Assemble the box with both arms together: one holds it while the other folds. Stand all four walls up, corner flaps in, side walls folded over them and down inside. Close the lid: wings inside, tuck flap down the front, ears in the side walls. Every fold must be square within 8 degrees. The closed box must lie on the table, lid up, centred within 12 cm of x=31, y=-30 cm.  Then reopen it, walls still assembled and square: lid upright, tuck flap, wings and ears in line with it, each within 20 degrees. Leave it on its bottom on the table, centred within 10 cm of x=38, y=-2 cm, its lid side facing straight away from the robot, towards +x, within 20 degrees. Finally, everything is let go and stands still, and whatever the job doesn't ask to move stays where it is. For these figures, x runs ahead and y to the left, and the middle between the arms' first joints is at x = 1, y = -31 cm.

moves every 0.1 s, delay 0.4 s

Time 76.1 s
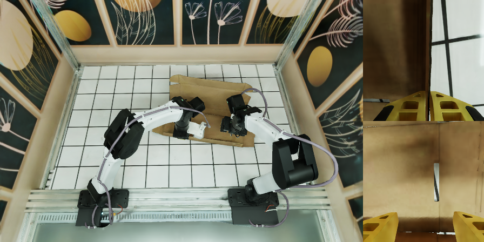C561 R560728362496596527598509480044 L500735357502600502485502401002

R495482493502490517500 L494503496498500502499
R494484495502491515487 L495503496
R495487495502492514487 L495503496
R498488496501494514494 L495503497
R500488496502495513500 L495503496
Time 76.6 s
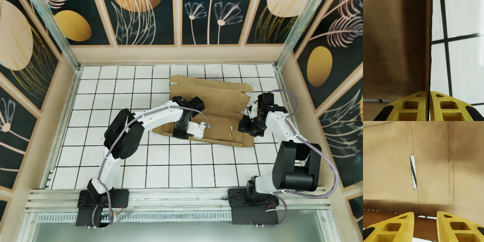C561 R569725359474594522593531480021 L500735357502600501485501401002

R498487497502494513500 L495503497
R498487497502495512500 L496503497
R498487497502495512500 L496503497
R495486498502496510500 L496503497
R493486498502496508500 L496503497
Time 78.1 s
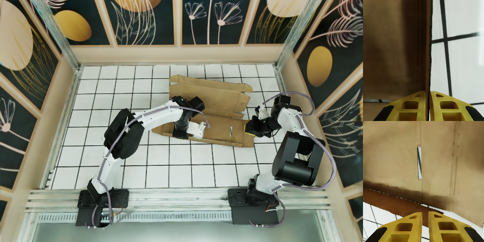C561 R571723357454587518586548487005 L500735357501600501485501401002

R501498501 L496503497
L496503497
L496503497
L496503497
L496503497
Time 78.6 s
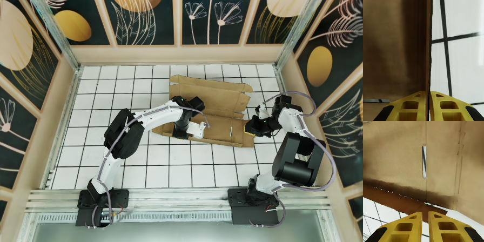C561 R571722357453586519586550487005 L500735357501600501485501401002

R499502513500499507500 L497502498
R497503525499497516500 L498501499
R496505535497495523495 L498501500
R493507535496494527495 L498501499
R490503531496493529500
R489499529496493531500 L498501499
R490499521496495524500 L498501499
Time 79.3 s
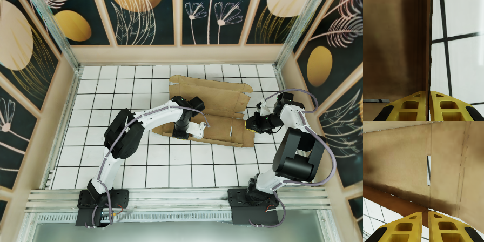C561 R572722366442580519579560489000 L500735357501600501485501401002

R490501511496497517500 L499501499
R490502503495499511500
R493504505495499509500
R494508505495499507500
R494510503494499507500
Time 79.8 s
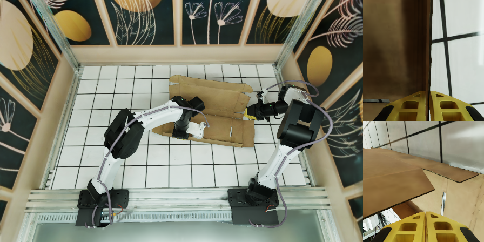C561 R571721379424563515563577494000 L500735357501600501485501401002

R494510500493499506500
R495509501494499506500
R494510501494499506500
R494511501494500506500
R494511499494500506500
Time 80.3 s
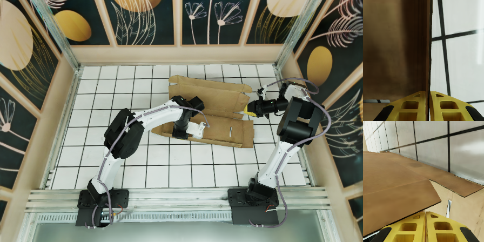C561 R572720382422560515560580495000 L499735356501600500485500401002

R494511497494500505500
R505516493494499506500
R517522489494499506500
R522530495494499507500
R522535501494500507500
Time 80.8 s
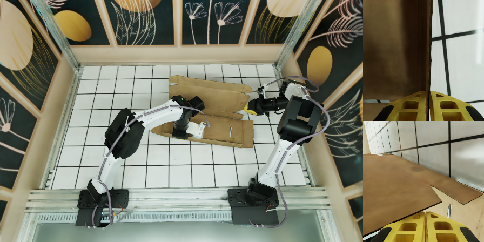C561 R572720384421559516559580495000 L499735356501600499485499401002

R510533509494498506500
R499529511495498506500
R494525510494498506500
R491520505494499506500
R485517501494499506500
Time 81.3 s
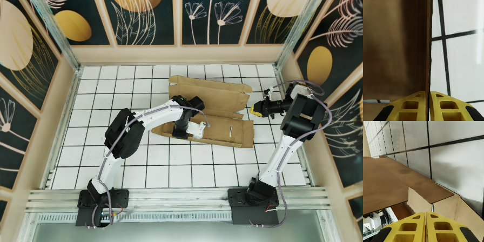C561 R582727386419557516557582494000 L499735356500600499485499401002

R480515497493499506500
R479515497493499506500
R480517497493500506500
R481518496494501505500
R482519496494501505500
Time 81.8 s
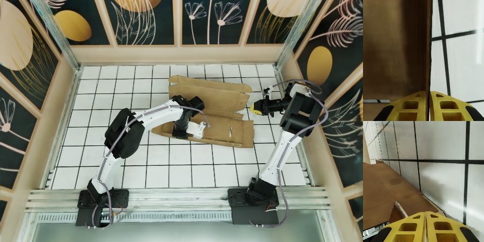C561 R581730391418556515556583496000 L499735356500600499485499401002

R482518495493501505500
R485514497495501504500
R487513496495501504500
R490513494494501504500
R491511494495500504500
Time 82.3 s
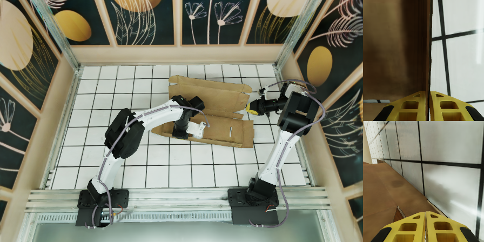C561 R577732391418555515555583496000 L499735356500600499485499401002

R491510494495500504500
R491510494495500504500
R492511494495500504500
R494510495495500503500
R497509497496500502500
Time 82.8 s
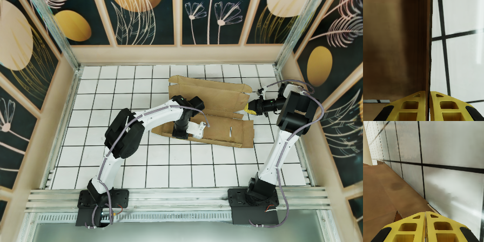C561 R576732392417554515554584495000 L499735356500600499485499401002

R499507498497500501500
R499503498
hold
hold
hold
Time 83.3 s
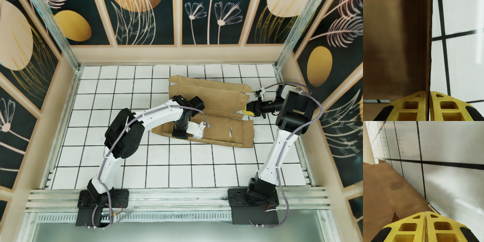C561 R574735391416552513552585492000 L499735356500600499485499401002

hold
R497500489
R493501479
R490499474
R491489481506500497500
R497483496510500495500
R497484501509500492500
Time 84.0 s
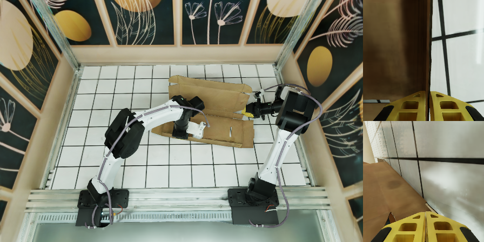C561 R571739384414550509549586485000 L499735356500600499485499401002

R496486504507500489500
R494487501505499487500
R495487501505499484500
R500490503505500486500
R502493502505500489500
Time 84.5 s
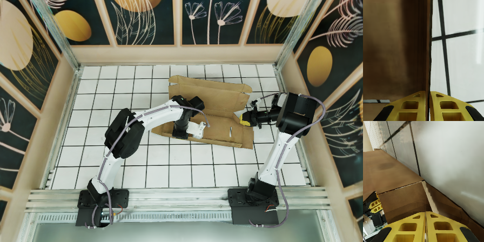C561 R568738379415551510550586486000 L499735356500600499485499401002

R503495503505501491500
R502496502504500492500
R501493502505500493500
R500491504506499493500
R499491503506500493500
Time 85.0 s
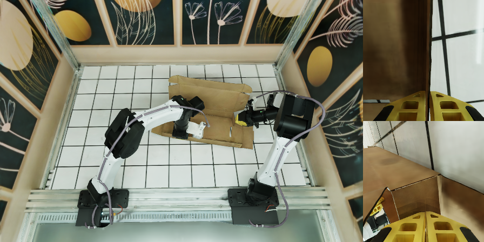C561 R564736377419558509556581486000 L499735356500600499485499401002

R501491505506499493500
R504492505507500494500
R507492507507500494500
R507492507507500494500
R507491507506500494500
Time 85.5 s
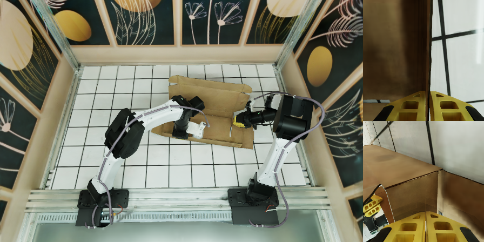C561 R561736375419559508557581485000 L499735356500600499485499401002

R507491507506500494500
R506492506505500495500
R505496504504500496500
R503500502
R502501501
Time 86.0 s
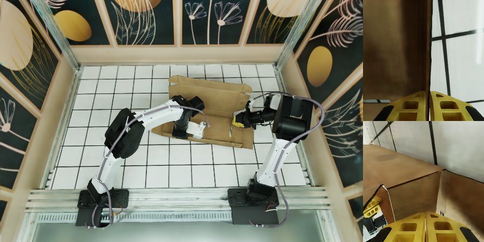C561 R561736376421560510559580487000 L499735356500600499485499401002

hold
hold
hold
R507491490502502499500 L500500501
R515483480504505497500
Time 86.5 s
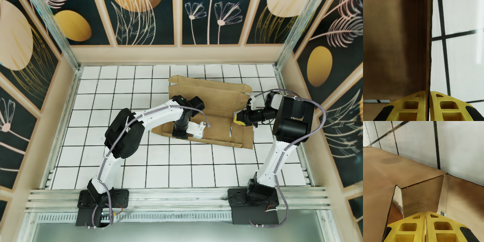C561 R562735377423563512562578490000 L499735356500600499485499401002

R516481478504505496500 L500500501
R515481474506506495500 L500500500501500500520
R510484468506505494500 L500500500501500500520
R505490466504504495500 L502498502502500499514
R505490469505504495500 L511475510506500494500
R505491471506504495500 L515456513507499492500
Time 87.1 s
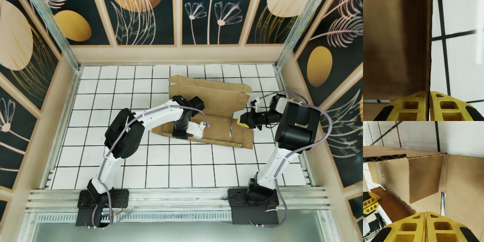C561 R566728369427565520564576489000 L497736355497600496485496401013

R503493468505505495500 L515445513507499492500
R501494465506505494500 L512450512507493488500
R499495462506505494500 L506462507505488486500
R498498467504505495500 L503471505504486486500
R496510468504505495500 L504475505503482483500
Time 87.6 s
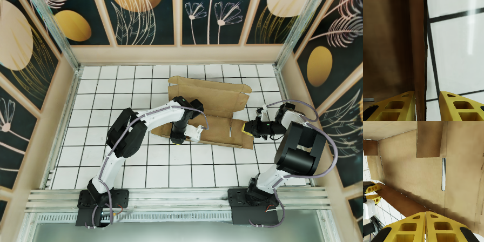C561 R567722355433568530568572489000 L496733354493600494485493401020

R493521468503505495500 L508477506504480480500
R494523473502505496500 L513478508505482480500
R498528489503506495500 L516476511507482478495
R502534503506507494500 L518476513507481477495
R503535506505507494500 L517477512507482478500
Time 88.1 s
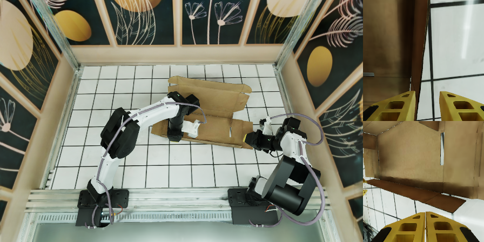C561 R565723342440570540573568490000 L490731351495599490500490401020

R504521509505505495500 L517476513507480476500
R508505514506503496500 L517476513507477475500
R507498514506502497500 L515476512507475474500
R504499509503501498500 L515475515507473473500
R503500506 L516476516507473473495
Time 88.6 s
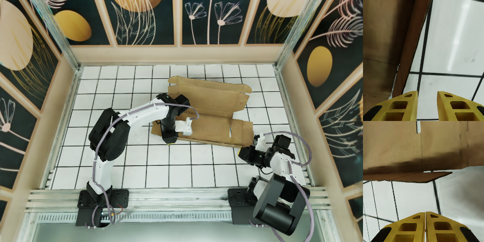C561 R563736336446572544574565484000 L487731349506599488521487403016

R502501504 L517476518507473473495
R501501503 L517477519508473473500
L517478520508474473500
L517478522509474473500
L517478525509473473500
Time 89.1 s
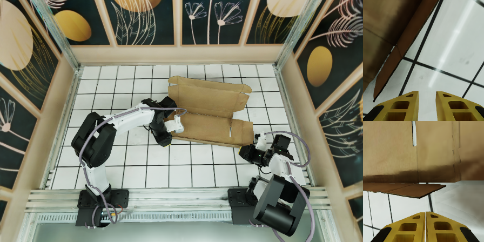C561 R565736339449571549576564486000 L481732346522597489548479415011

L518478527510473473500
L519478529510473473500
L519478530510474473500
L520477532511474473500
L519476533511474473495
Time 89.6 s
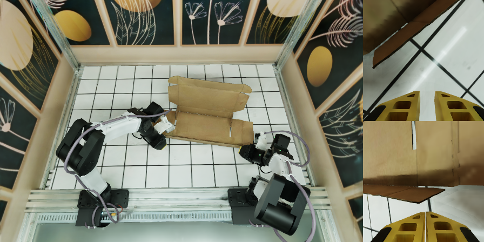C561 R565736339449571549576563487000 L477736343538592497572468439011

L520475535512474473495
L520473536513475474500
L520471536514478475500
L520468536515481476500
L518468536515482477496
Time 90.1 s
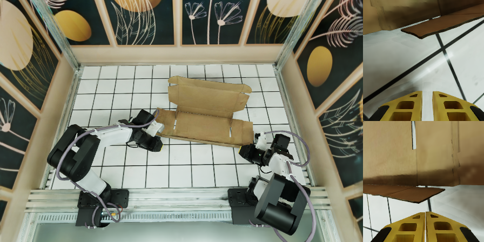C561 R565736339449571549576563487000 L475741343548588507583457464003

L516471533514482479500
L514472532513482480500
L513472530513487483500
L512472528513491487500
L512472526513495489500
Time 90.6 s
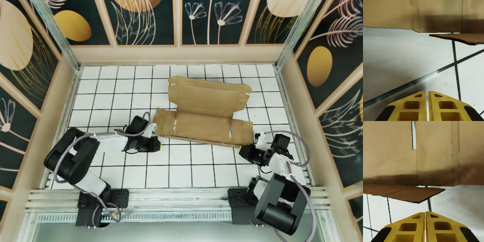C561 R565736339449571549576563487000 L475742346556580521583445488000

L512472525514497490500
L512472525515498491500
L512473525515498491500
L511473524514498491500
L511475521513499492500
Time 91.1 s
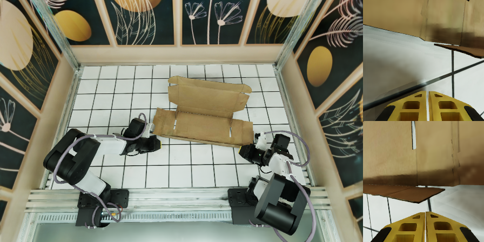C561 R565736339449571549576563487000 L475742347558578525581441495000

L509479517511500493500
L508485512508500495500
L505491508505500497500
L503494504503500498500
L502497502
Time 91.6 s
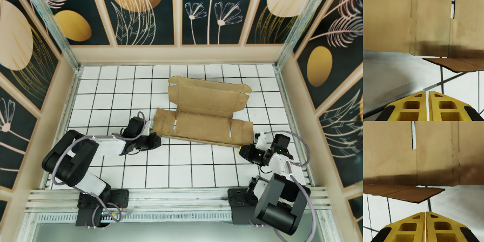C561 R565736339449571549576563487000 L477738352561572533578438491000

hold
hold
hold
hold
L500501498
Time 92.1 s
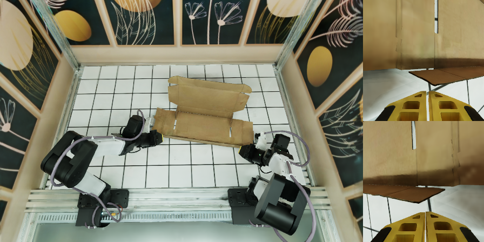C561 R565736339449571549576563487000 L478735354563569536576436489000

L500501498
hold
R501501508502501500500 L501503506
R502503516505503499500 L501504514
R501502525505503499500 L507504521
R501500531505503498500 L513501528
R503496529506502498500 L514497524
R502493530507503497500 L515496519
R501490530508503497500 L516499514
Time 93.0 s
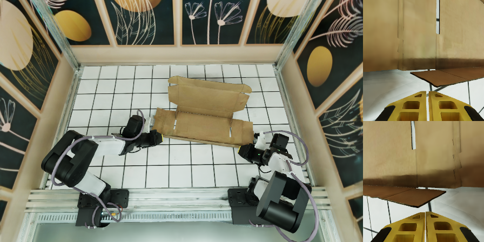C561 R563738340448571548575564486000 L478737355562570535577437491000

R498489530507502497500 L517500515
R502489526507503498500 L515500513
R503489526507503497500 L514500511
R503488526507503497500 L513501510
R501488525507502497500 L514501511
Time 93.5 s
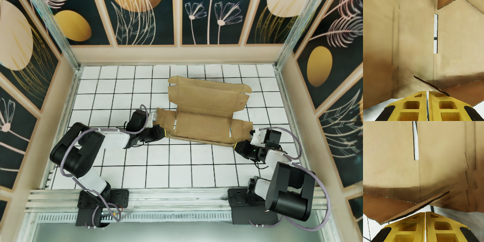C561 R560740345448571547575564486000 L482737361563569536576436490000

R502487525507502498500 L513501511
R502487525508502498500 L513501511
R501487525508502498500 L513501510
R501487523508502498500 L511501509
R503487522508502498500 L509501508
